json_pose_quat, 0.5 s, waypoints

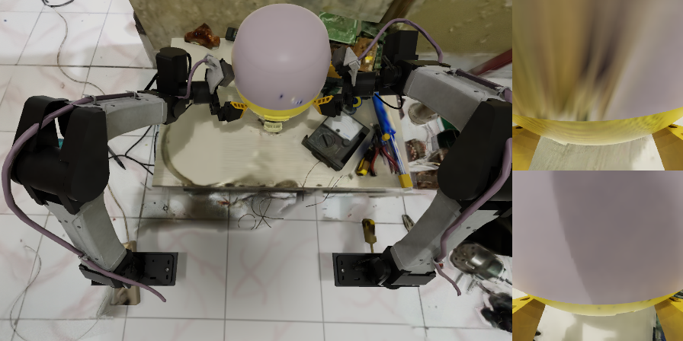R 468 -173 120, 23 88 -42, 96 -26 -2, 94. L 470 43 100, 26 -91 -32, -96 -28 0, 94. Camera 91 -4 644, 27 0 -96, 0 -100 0
{"right": {"position": [0.468, -0.173, 0.120], "rotation": [0.333, -0.675, -0.507, -0.421], "gripper": 0.094}, "left": {"position": [0.470, 0.043, 0.100], "rotation": [0.351, 0.648, -0.489, 0.467], "gripper": 0.094}}

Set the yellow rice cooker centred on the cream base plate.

{"right": {"position": [0.456, -0.154, 0.140], "rotation": [0.350, -0.652, -0.517, -0.431]}, "left": {"position": [0.453, 0.028, 0.120], "rotation": [0.363, 0.630, -0.501, 0.469]}}
